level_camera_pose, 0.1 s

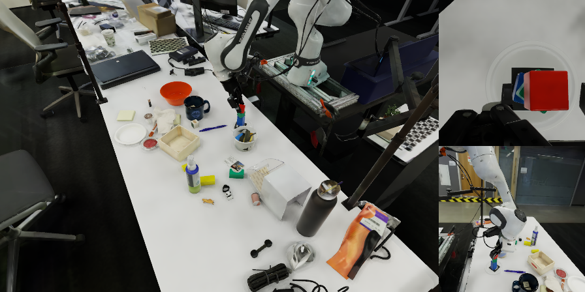R 99 731 945, 39 91 -11, -26 0 -96, 56. Camera 848, 0 73 69, 100 0 0
R525683486539591489474500404056

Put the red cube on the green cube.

R522675487540591490474501403056
